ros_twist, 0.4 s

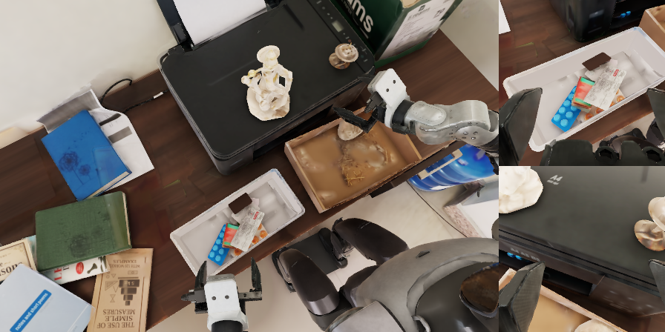R 372 -96 201, 82 32 -48, 43 -89 14, 81. L 168 274 180, 76 -32 -57, -37 -93 3, 81. Camera 165 225 763, 26 -11 -96, -42 -91 -1

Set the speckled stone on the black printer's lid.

right_twist: {linear: {x: -0.139, y: -0.144, z: -0.254}, angular: {x: -0.55, y: 0.49, z: 0.18}}
right_gripper: {position: 0.081}
left_twist: {linear: {x: 0.000, y: 0.000, z: 0.000}, angular: {x: 0.00, y: 0.00, z: 0.00}}
left_gripper: {position: 0.081}
